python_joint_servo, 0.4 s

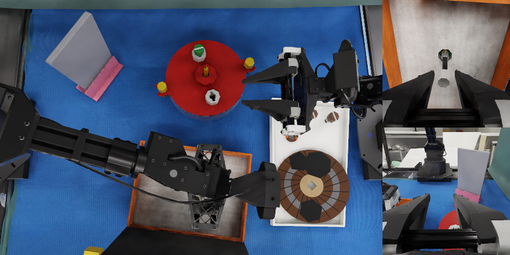R joints -17 -5 67 -18 -66 5, 50 -97 216, -1 100 4, 100 0 3, 31. L joints -13 31 -16 1 69 -10, -114 -23 95, 0 0 -100, -100 7 0, 27. Camera -141 -7 792, 21 2 -98, 1 -100 -2
right.servo_j([-0.290, -0.093, 1.176, -0.306, -1.148, 0.095])
right.gripper.move(0.031)
left.servo_j([-0.221, 0.544, -0.284, 0.015, 1.202, -0.167])
left.gripper.move(0.027)

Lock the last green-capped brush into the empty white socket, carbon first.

right.servo_j([-0.293, -0.064, 1.198, -0.309, -1.156, 0.102])
right.gripper.move(0.032)
left.gripper.move(0.028)
